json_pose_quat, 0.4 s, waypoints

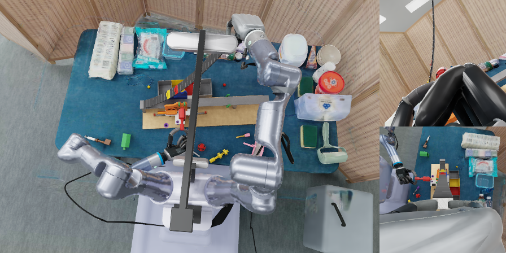R 434 -85 570, -7 51 -86, 99 13 0, 16, tips -10 102 113, -23 124 133, -28 81 85, -45 82 78, -63 85 73. L 249 53 202, 98 -2 22, 9 -86 -50, 15, tips -6 94 115, 14 114 144, 16 84 79, 34 89 74, 51 87 66. Camera -70 -10 1304, 29 3 -96, 9 -100 0
{"right": {"position": [0.434, -0.085, 0.570], "rotation": [0.199, -0.634, -0.726, -0.175], "gripper": 0.016, "thumb": [-0.010, 0.102, 0.113], "index": [-0.023, 0.124, 0.133], "middle": [-0.028, 0.081, 0.085], "ring": [-0.045, 0.082, 0.078], "little": [-0.063, 0.085, 0.073]}, "left": {"position": [0.249, 0.053, 0.202], "rotation": [0.198, -0.601, 0.172, -0.755], "gripper": 0.015, "thumb": [-0.006, 0.094, 0.115], "index": [0.014, 0.114, 0.144], "middle": [0.016, 0.084, 0.079], "ring": [0.034, 0.089, 0.074], "little": [0.051, 0.087, 0.066]}}

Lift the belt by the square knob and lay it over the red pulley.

{"right": {"position": [0.427, -0.044, 0.602], "rotation": [0.196, -0.634, -0.728, -0.171], "gripper": 0.000, "thumb": [-0.010, 0.102, 0.114]}, "left": {"position": [0.273, 0.057, 0.200], "rotation": [0.201, -0.604, 0.171, -0.752], "gripper": 0.000, "thumb": [-0.006, 0.094, 0.116]}}
